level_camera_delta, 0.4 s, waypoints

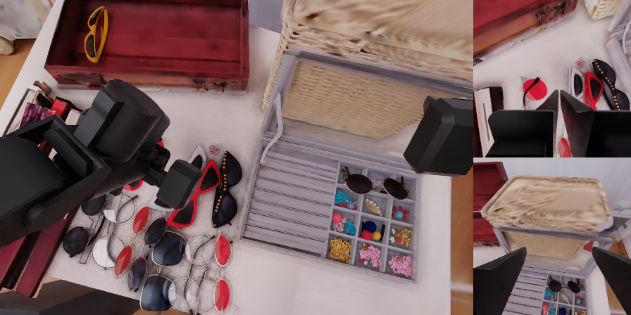R 262 258 133, 6 61 79, 100 0 -8, 86. L -97 463 145, 25 87 42, 86 -1 -51, 3. Camera 557, 6 96 29, 100 -7 0

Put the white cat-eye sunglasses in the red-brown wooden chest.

R500500500500500500500 L503506490501506500534
